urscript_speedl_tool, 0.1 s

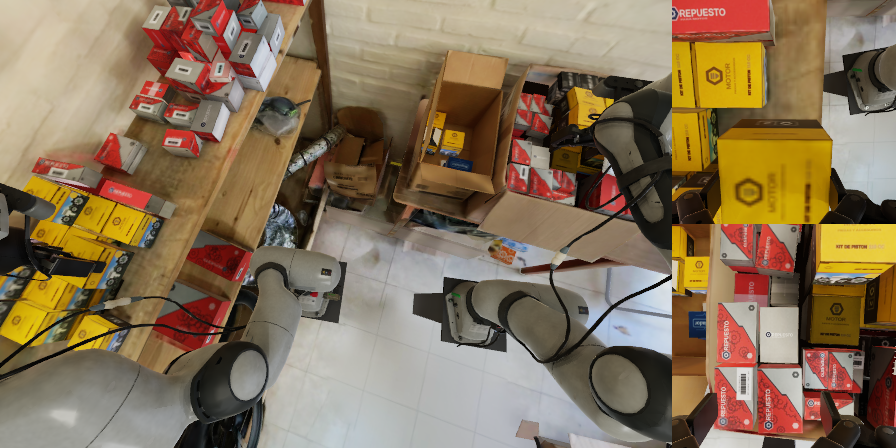R 573 654 368, 4 99 15, 97 0 -26, 86. L -523 467 65, 0 100 0, 95 0 -33, 82. Camera 1054, -7 96 27, 100 7 0

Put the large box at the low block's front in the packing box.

speedl(in_tool([-0.036, 0.051, -0.019, 0.00, 0.00, 0.00]), a=5) # right
rq_move(9) # right
speedl(in_tool([0.000, 0.000, 0.000, 0.00, 0.00, 0.00]), a=5) # left
rq_move(24) # left
